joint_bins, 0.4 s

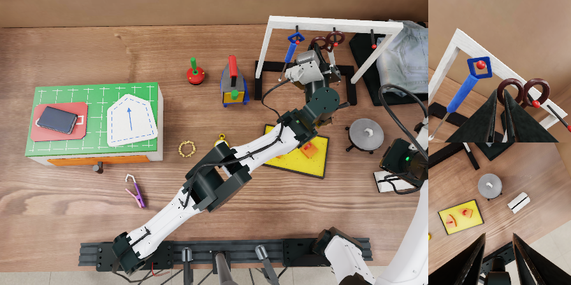R joints -32 65 71 -77 0 0, 191 -374 240, 28 -19 -94, -55 -84 1, 42. L joints -57 151 124 39 -54 -28, 486 -223 252, 99 -2 12, -9 -78 61, 12. Camera 25 35 903, 32 0 -95, -2 -100 0

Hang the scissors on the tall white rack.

128 128 128 128 128 128 113 129 133 130 130 129 128 0
